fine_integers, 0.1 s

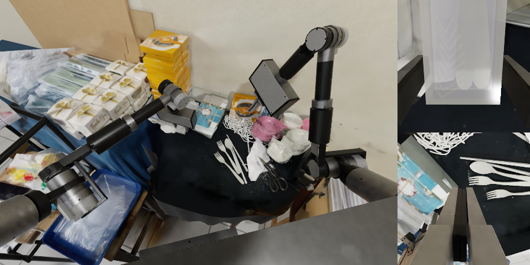R 556 -305 214, 18 25 -95, -96 -17 -23, 0. L 658 -54 40, 18 -12 -98, -54 -84 1, 47. Base. Head -12 57. Camera 146 -19 723, 56 -13 -82, -21 -98 0
55580,-30538,21443,-21942,17872,217,0,65762,-5389,3955,29347,-8501,3168,4666,0,0,0,-2103,9945

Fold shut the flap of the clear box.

55577,-30529,21437,-21942,17872,222,0,65928,-5213,3631,29367,-8493,3241,4387,-4,0,6,-2097,9934
